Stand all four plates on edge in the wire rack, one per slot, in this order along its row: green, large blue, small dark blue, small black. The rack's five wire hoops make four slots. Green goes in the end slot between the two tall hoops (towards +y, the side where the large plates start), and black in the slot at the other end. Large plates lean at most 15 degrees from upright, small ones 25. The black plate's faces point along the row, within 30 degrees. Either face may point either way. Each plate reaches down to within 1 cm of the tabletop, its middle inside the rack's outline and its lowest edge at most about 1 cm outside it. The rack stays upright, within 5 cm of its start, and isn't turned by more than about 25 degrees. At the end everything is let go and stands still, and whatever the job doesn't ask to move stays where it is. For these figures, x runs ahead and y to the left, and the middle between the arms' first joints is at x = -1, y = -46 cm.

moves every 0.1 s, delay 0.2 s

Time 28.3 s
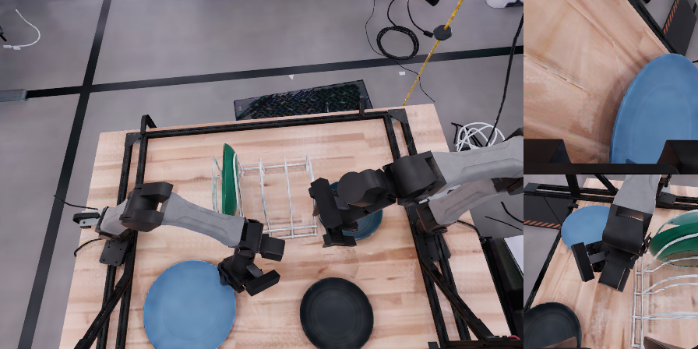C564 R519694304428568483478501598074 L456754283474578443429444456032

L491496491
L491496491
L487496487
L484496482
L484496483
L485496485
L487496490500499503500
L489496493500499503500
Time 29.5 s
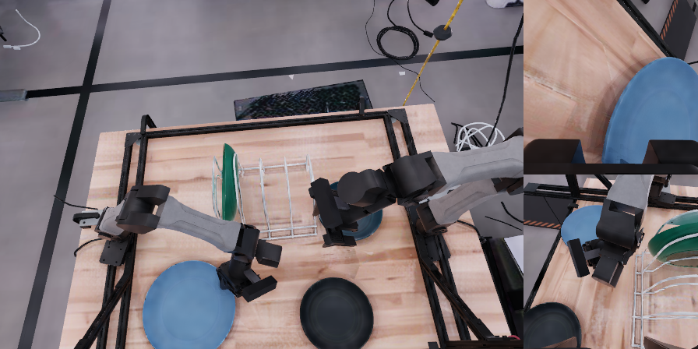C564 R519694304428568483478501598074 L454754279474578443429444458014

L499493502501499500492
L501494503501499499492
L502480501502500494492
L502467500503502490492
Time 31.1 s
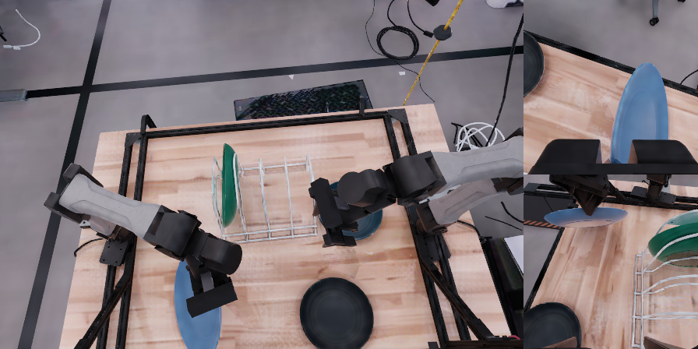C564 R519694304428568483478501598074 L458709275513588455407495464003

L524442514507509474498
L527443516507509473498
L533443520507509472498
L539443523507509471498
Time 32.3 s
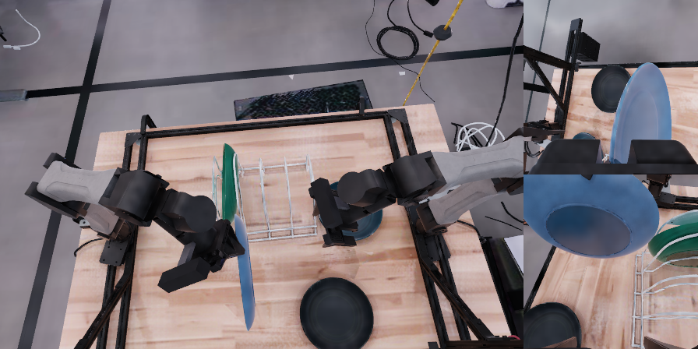C564 R519694304428568483478501598074 L479675286555574461417553483003

L510484503500502492498
L507488503500501494498
L504491501499500496498
L502492499
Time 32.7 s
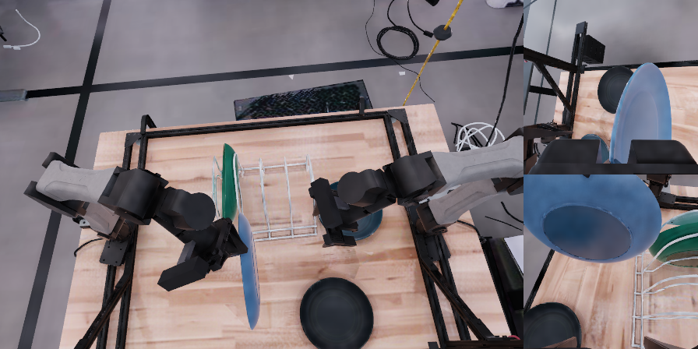C564 R519694304428568483478501598074 L481673287558571461420558485003

L500495499
L499497499
hold
hold
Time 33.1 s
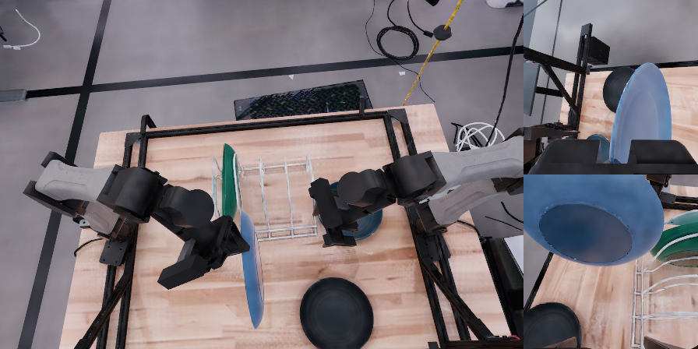C564 R519694304428568483478501598074 L482671287560569460421560485003

hold
L500499506499501499498
L500499513498502499498
L501500521497503498498
L501504526498504498498
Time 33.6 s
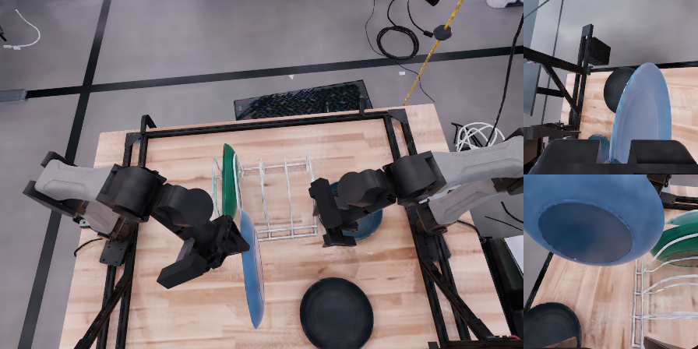C564 R519694304428568483478501598074 L482671287561569460422560485003

L500510525499505500498
L499514521501505502498
L498515519502505503498
L495516519503505503498
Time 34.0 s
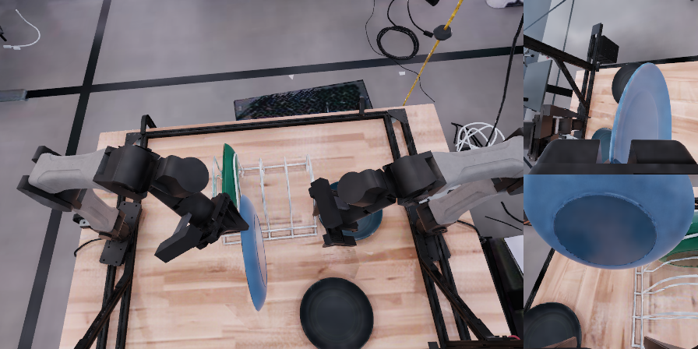C564 R519694304428568483478501598074 L481667298564564458425564482003

L492518523503504504498
L490519527504504505498
L490522533504503506498
L490525537505504507498
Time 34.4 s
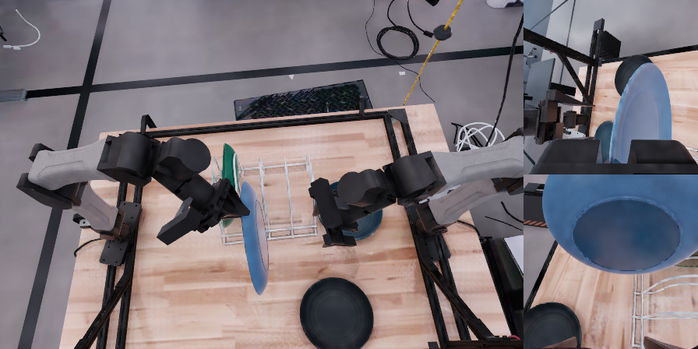C564 R519694304428568483478501598074 L482667306565564459426566484003

L490527527504504508498
L489530527504504508498
L489532527504505508498
L490530523503505508498
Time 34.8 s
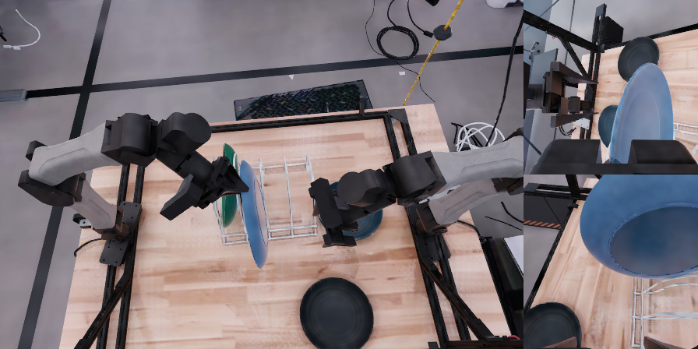C564 R519694304428568483478501598074 L481667318567564463427567485003

L490531527504504508498
L491534528505504507498
L492534521503504508498
L492539523504504508498
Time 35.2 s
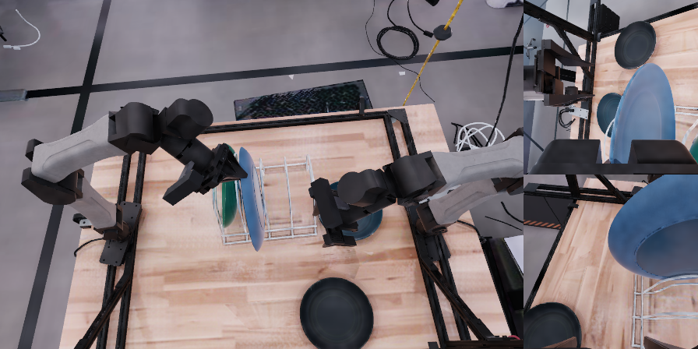C564 R519694304428568483478501598074 L479671329566567465427567489003

L494539523504504508498
L495537516503504508498
L500537514502503508498
L504537510502503508498
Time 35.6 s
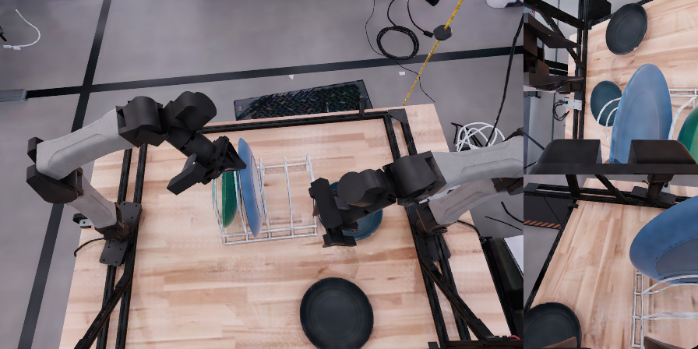C564 R519694304428568483478501598074 L478677338564570469425565493003

L505539509501503509498
L507542510500502509498
L509544510500502510498
L509545509499502510498
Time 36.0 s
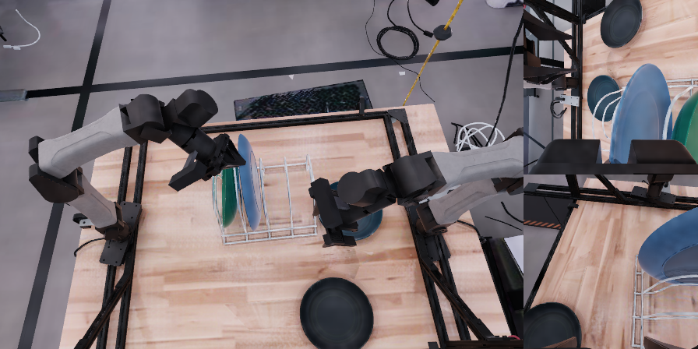C564 R519694304428568483478501598074 L477680341563572470424565496003

L508542507499501510498
L507540506498501509498
L506538505498501509498
L506539505498501509498
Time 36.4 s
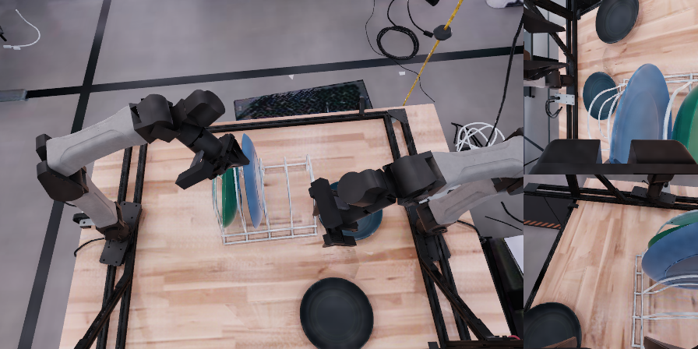C564 R519694304428568483478501598074 L479684343561573470423563497003

L506541504498501509498
L504539503498501509498
L503536502498501508498
L503533502498501508498
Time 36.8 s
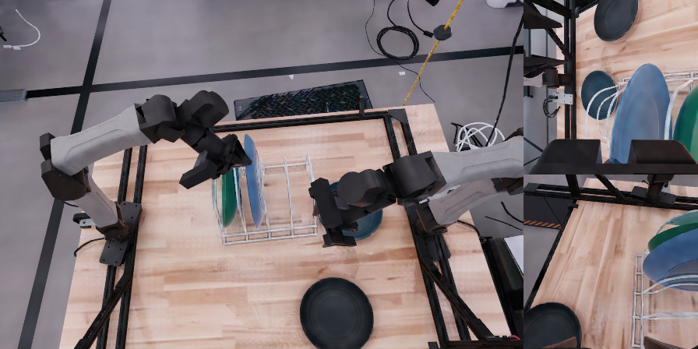C564 R519694304428568483478501598074 L480686344561574470422563497003

L503532502498501508498
L502531502498501508498
L502531502498501508498
L501528502498501507498
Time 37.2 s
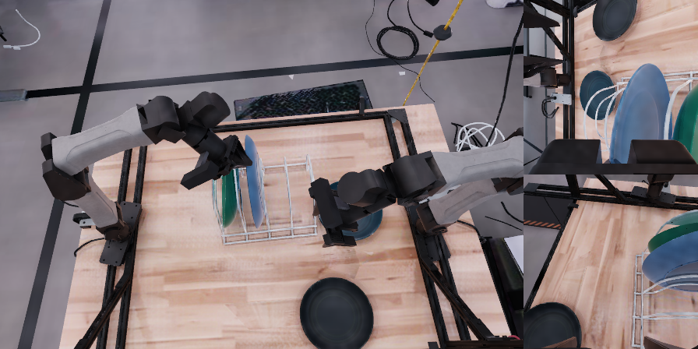C564 R519694304428568483478501598074 L480688344560574470422562497003

L500518500499500505498
L499506499
L498499499
L498499499
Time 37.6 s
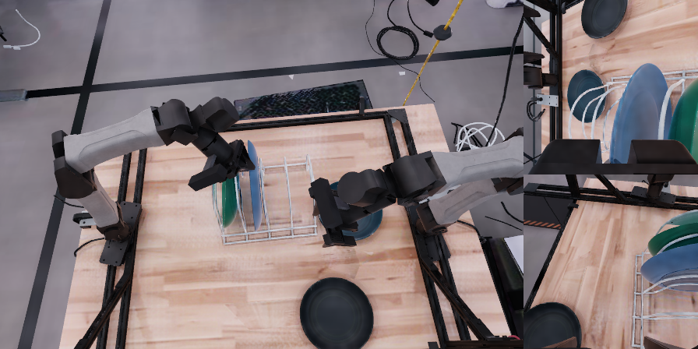C564 R519694304428568483478501598074 L481695345555577469418557497003

L498499499
L498499499
L498499499
L498499499
L498499499
L498499499
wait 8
L500499500500500500518
L502497500500500500518
L502497500500500500516
L502497500
L497489504500497500500
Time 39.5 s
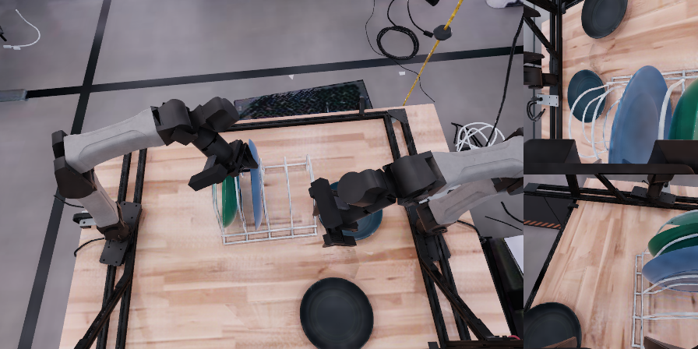C564 R519694304428568483478501598074 L481695345555577469418557497022

L492482507500494500500
L482474512499489501500
L473469516499485501500
L464471518498482502500
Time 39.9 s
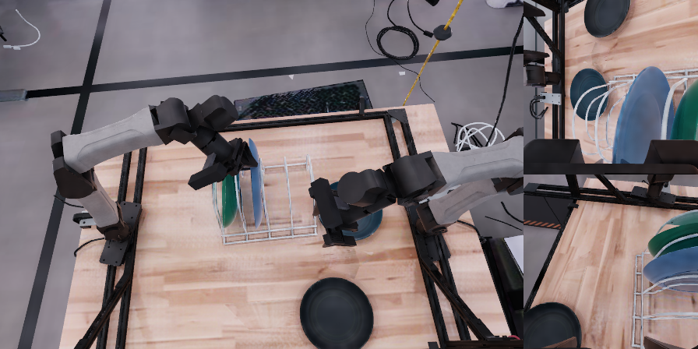C564 R519694304428568483478501598074 L481693346556577470419558496019

L462477516498483502500
L464486512498485503500
L474497508498489505500
L477508504497492506500
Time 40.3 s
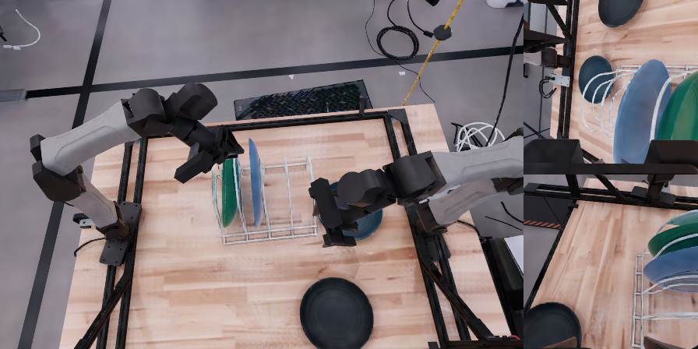C564 R519694304428568483478501598074 L473682350563575479422561485019

L479515502496493507500
L478516501496493507500
L480511501497494505500
L482508501498495504500
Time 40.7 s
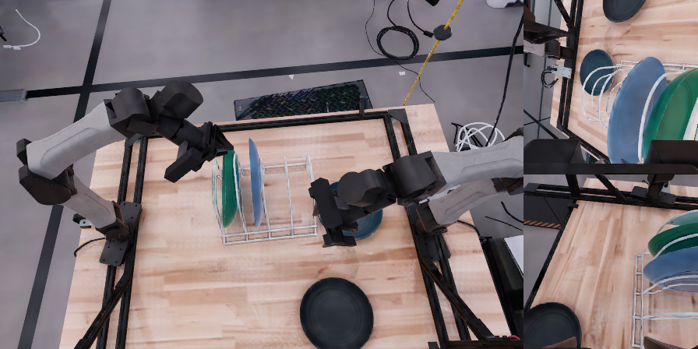C564 R519694304428568483478501598074 L467680350564575483423560480019

L484508502498495504500
L485509502498495504500
L485510502498495504500
L487510502498496504500
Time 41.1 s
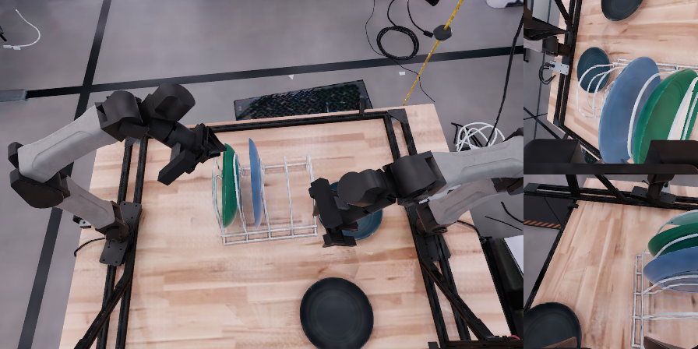C564 R519694304428568483478501598074 L463680350564576485423560477019

L491508503498496504500
L494507503498497503500
L495509503498497504500
L495508503498497504500
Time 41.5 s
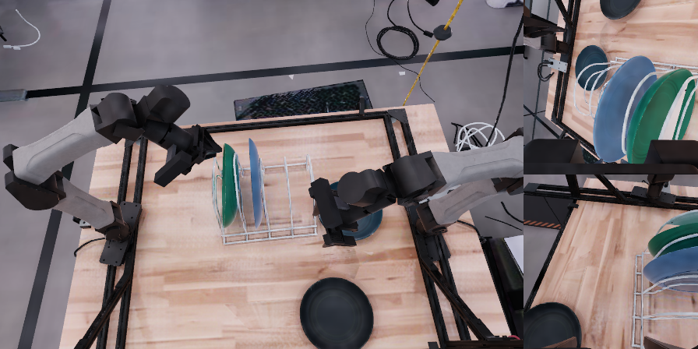C564 R519694304428568483478501598074 L461680349564576486424560476019

L495508503498497504500
L496508502498498503500
L497508501498499503500
L498507500498500503500
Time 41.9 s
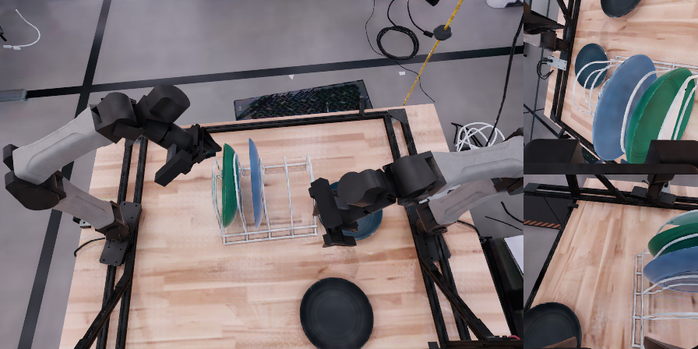C564 R519694304428568483478501598074 L461681350563576487424559474019

L499503499
L500502499
L502501499
L503500500
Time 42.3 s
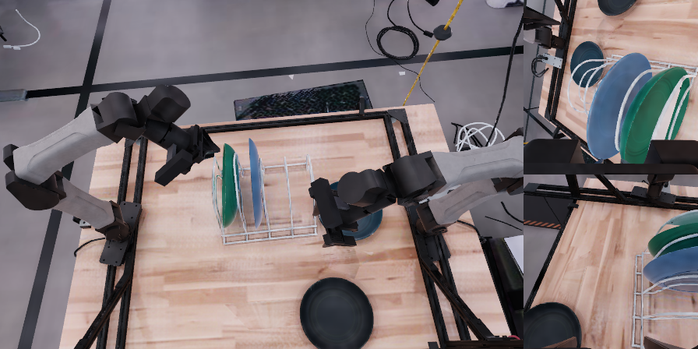C564 R519694304428568483478501598074 L459682350562578486422557472019

L503500500
L503500500
L503499500
L503499499
L502498499
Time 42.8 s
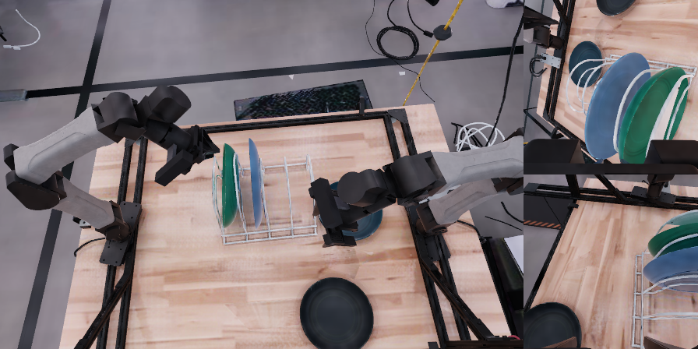C564 R519694304428568483478501598074 L459683350561578486422556472019

L502497499
L501496499
L501497499
L501498500
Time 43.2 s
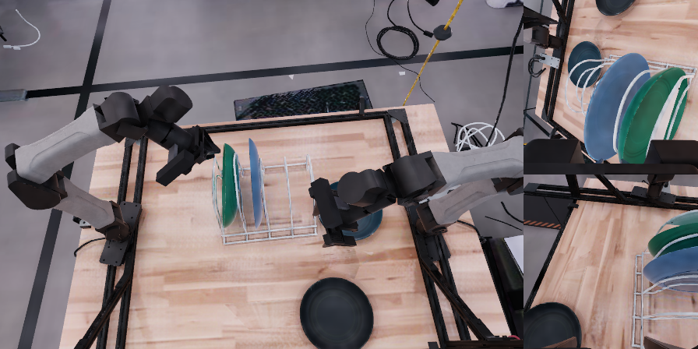C564 R519694304428568483478501598074 L459683350561578486422556472019

hold
hold
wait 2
R501502500502502496468
R503504501505503493468
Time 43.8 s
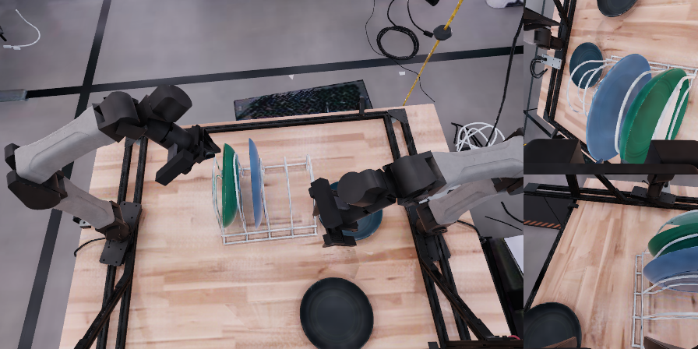C564 R519694304428568483478501598074 L460682350561578486422556472019

R509513502509506488481
R514522503511508484500
R522533506513511481500
R526539509514512480500
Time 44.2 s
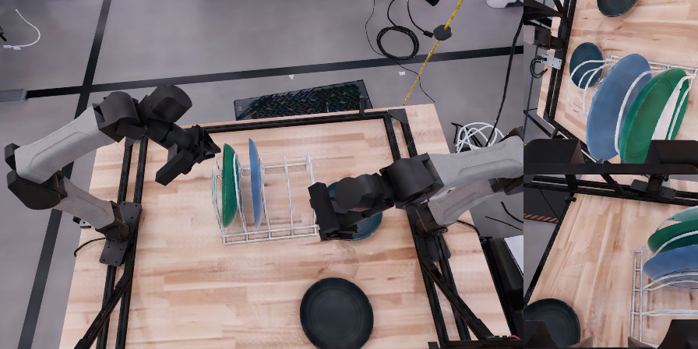C564 R519695303431571486479499598039 L460682350561578486422556472019

R523532510512511484500
R526536511511510485500
R528542512511510484500
R530545510512510483500
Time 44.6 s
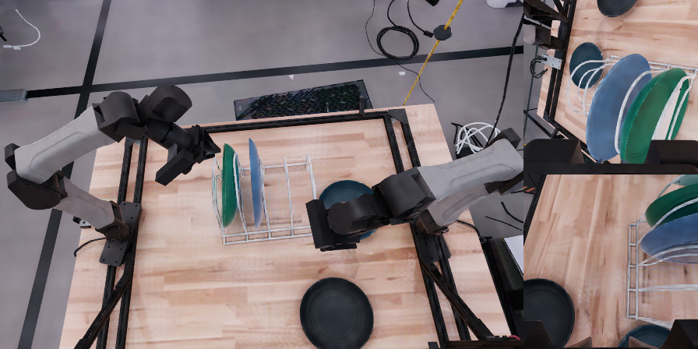C564 R525704303442582500485490598041 L460682350561578486422556472019

R530545509512509483500
R529545509512510484500
R529544509512510485500
R530544509512510485500
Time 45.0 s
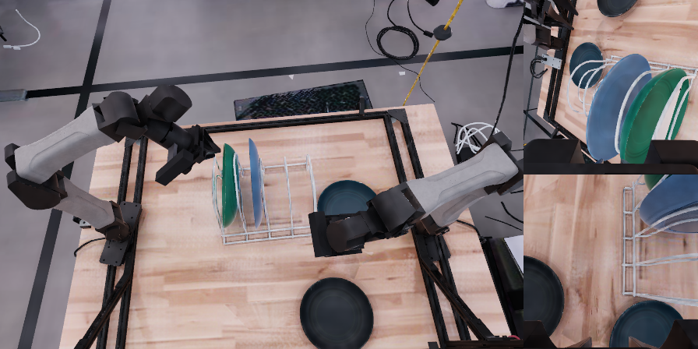C564 R532716305455589511489482598041 L460682350561578486422556472019

R529541508512509485500
R527538508512509486500
R519525507509507490500
R516521507509507491500
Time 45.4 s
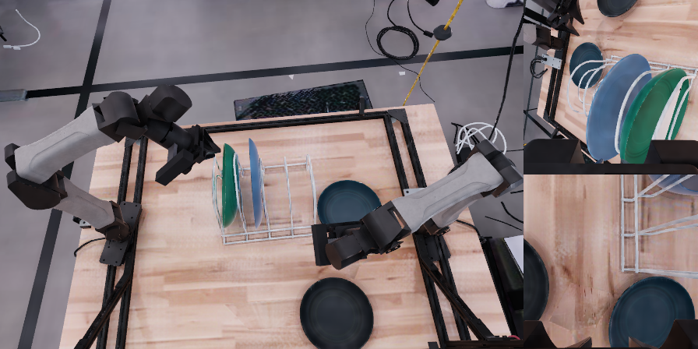C564 R540728306468592522492474596041 L460682350561578486422556472019

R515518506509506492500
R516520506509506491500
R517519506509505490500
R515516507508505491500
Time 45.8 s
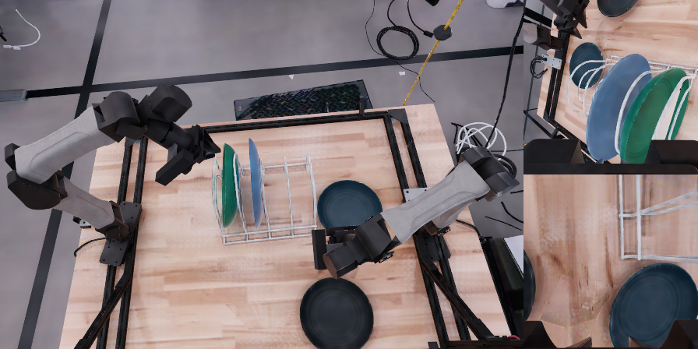C564 R544735307478593530495468595041 L460682350561578486422556472019

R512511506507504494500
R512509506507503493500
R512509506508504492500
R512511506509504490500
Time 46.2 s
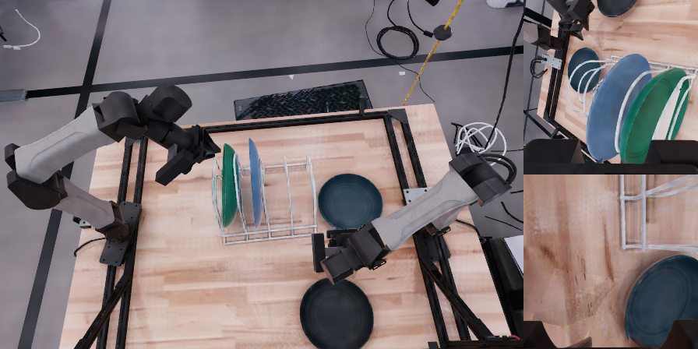C564 R546739308485592535496464593041 L460682350561578486422556472019

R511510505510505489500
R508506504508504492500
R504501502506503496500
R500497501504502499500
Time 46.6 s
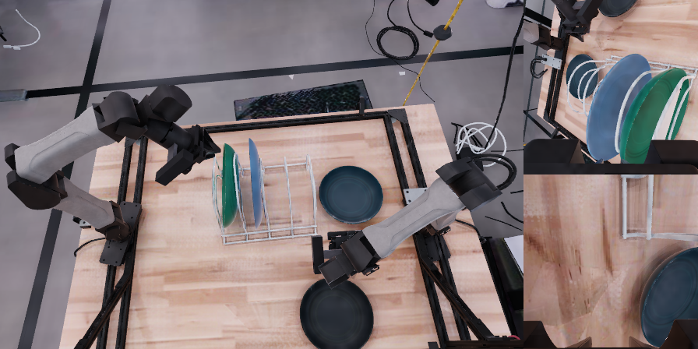C564 R550743309495591542496458591041 L460682350561578486422556472019

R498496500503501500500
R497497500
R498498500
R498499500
